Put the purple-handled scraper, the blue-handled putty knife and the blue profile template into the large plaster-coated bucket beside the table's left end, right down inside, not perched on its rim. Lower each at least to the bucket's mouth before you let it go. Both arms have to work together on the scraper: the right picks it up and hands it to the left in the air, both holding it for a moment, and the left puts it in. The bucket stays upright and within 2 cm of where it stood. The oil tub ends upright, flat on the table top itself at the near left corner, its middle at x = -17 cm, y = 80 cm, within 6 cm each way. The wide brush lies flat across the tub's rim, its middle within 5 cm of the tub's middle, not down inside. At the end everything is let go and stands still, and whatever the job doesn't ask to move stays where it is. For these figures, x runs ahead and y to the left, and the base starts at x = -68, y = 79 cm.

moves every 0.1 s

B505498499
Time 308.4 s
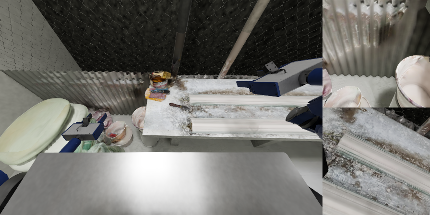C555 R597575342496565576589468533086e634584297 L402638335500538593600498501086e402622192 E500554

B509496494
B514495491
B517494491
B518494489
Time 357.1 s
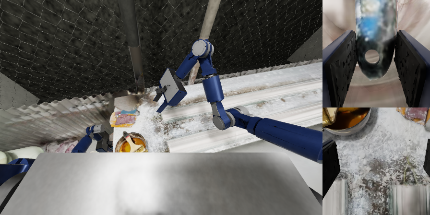C554 R493609330452587487475500597066e563590299 L388741309509599486519485403029e400629259 E500554

L497506505500513505490e500499505
L499502502500505502490e500500502
hold
hold
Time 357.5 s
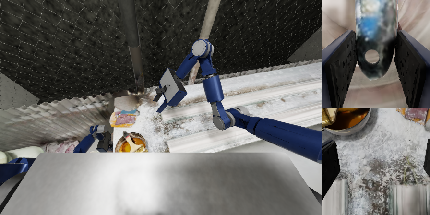C554 R493609330452587487475500597066e563590299 L387742310505599486512485402029e400629261 E500554

hold
hold
L500500500500500500532
L500500500500500500532
L500500500500500500520
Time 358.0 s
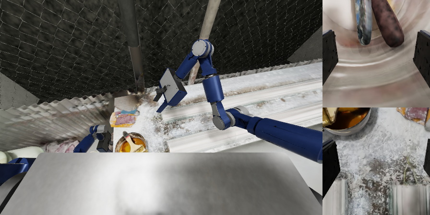C554 R493609330452587487475500597066e563590299 L387742310505599486512485402059e400629261 E500554

hold
hold
hold
L496476506501501498500
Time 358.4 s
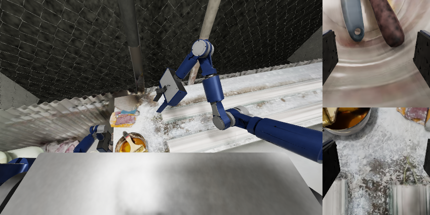C554 R493609330452587487475500597066e563590299 L387739310506599486511486402059e400629260 E500554

L493453511502501496500
L492447512502500496500
L492447512502501496500
L492447511502501497500
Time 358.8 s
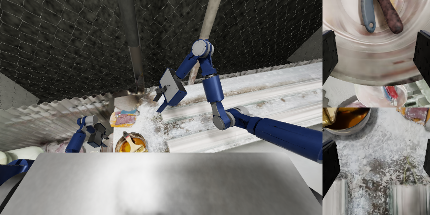C554 R493609330452587487475500597066e563590299 L384717316511599490509489401059e398629258 E500554

L492447514502501497500
L494447514502501496500
L495446515502501496500
L502448518502501496500
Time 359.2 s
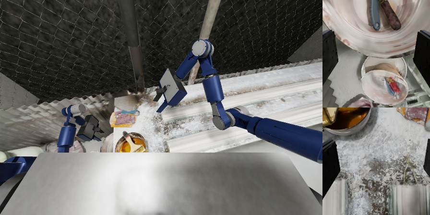C554 R493609330452587487475500597066e563590299 L382694322516598492507490401059e395627263 E500554

L507449522503501496500
L516453525503501496500
L523456528502501496500
L530462530502501496500
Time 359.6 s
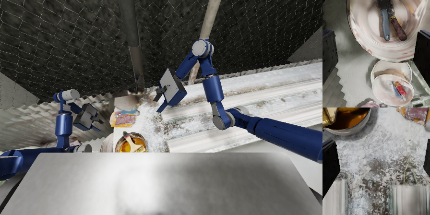C554 R493609330452587487475500597066e563590299 L389674333522597495506494400059e397621275 E500554

L535466531502501497500
L537469530502501497500
L537470531502501497500
L538470531502501497500
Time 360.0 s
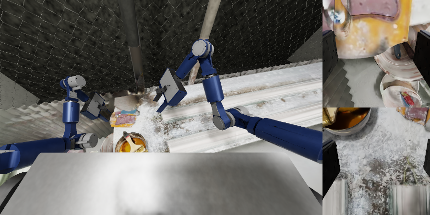C554 R493609330452587487475500597066e563590299 L405661346527596497504496400059e403614286 E500554

L538470531502501497500
L538470531502501496500
L538469531502501496500
L538469530502501497500
